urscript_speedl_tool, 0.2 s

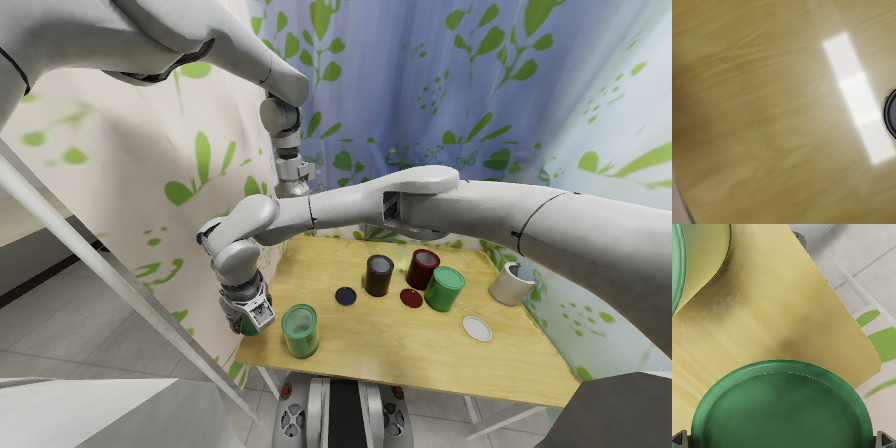R -238 540 295, -19 97 17, -69 -1 -72, 83. L -128 392 530, 0 100 0, 87 0 -49, 119. Base. Camera 696, 0 58 81, 100 0 0

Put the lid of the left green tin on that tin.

speedl(in_tool([0.021, -0.027, -0.121, -0.07, 0.00, -0.15]), a=5) # right
rq_move(128) # right
speedl(in_tool([0.000, 0.000, 0.000, 0.00, 0.00, 0.00]), a=5) # left
rq_move(2) # left
set_base([0.000, 0.000, 0.00])
